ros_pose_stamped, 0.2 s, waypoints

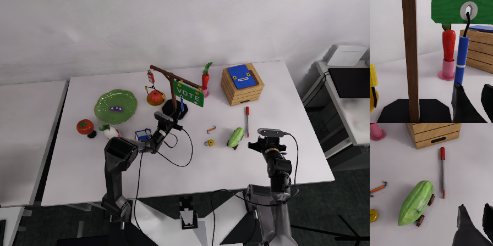R 205 -338 209, 75 -14 -65, -18 -98 0, 20. L 425 22 130, 82 -57 -4, -57 -82 0, 23. Camera -148 1 1034, 49 -1 -87, -7 -100 -3
right_pose: {position: {x: 0.2050, y: -0.3378, z: 0.2090}, orientation: {x: 0.904, y: -0.080, z: 0.417, w: 0.039}}
right_gripper: {position: 0.0197}
left_pose: {position: {x: 0.4247, y: 0.0225, z: 0.1297}, orientation: {x: 0.690, y: -0.215, z: 0.659, w: 0.207}}
left_gripper: {position: 0.0226}

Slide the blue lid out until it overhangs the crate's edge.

right_pose: {position: {x: 0.2050, y: -0.3378, z: 0.2089}, orientation: {x: 0.905, y: -0.080, z: 0.417, w: 0.039}}
right_gripper: {position: 0.0194}
left_pose: {position: {x: 0.4236, y: 0.0235, z: 0.1354}, orientation: {x: 0.688, y: -0.217, z: 0.662, w: 0.206}}
left_gripper: {position: 0.0238}
